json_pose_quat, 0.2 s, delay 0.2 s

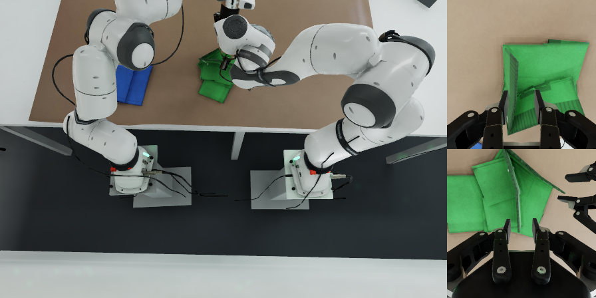R 386 -20 141, 36 5 -93, 88 -36 32, 36. L 500 -4 118, -20 14 -97, -68 -73 3, 36. Camera -266 -4 1055, 27 -1 -96, 2 -100 1
{"right": {"position": [0.386, -0.020, 0.141], "rotation": [0.082, 0.808, 0.559, 0.167], "gripper": 0.036}, "left": {"position": [0.500, -0.004, 0.118], "rotation": [0.031, -0.923, 0.365, 0.119], "gripper": 0.036}}

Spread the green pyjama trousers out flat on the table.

{"right": {"position": [0.397, -0.013, 0.108], "rotation": [0.087, 0.810, 0.553, 0.176], "gripper": 0.037}, "left": {"position": [0.510, -0.005, 0.084], "rotation": [0.037, -0.910, 0.399, 0.104]}}
